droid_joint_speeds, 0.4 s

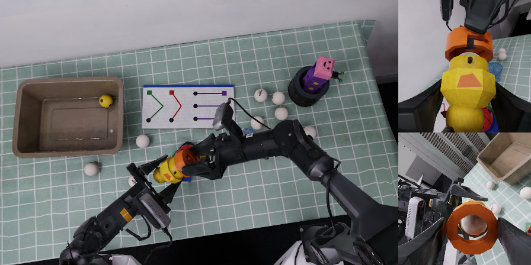R joints 24 87 -53 80 59 -67, 237 10 244, -2 92 -39, 69 -27 -67, 61. L joints -25 75 -12 38 -55 0, 226 60 201, 55 -82 -17, -81 -47 -36, 58. Camera 123 6 1002, 22 -3 -97, -14 -99 0

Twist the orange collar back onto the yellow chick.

[0.00, 0.00, -0.01, 0.00, 0.00, 0.01, 0.50, 0.00, 0.00, 0.00, 0.00, 0.00, 0.00, 0.53]
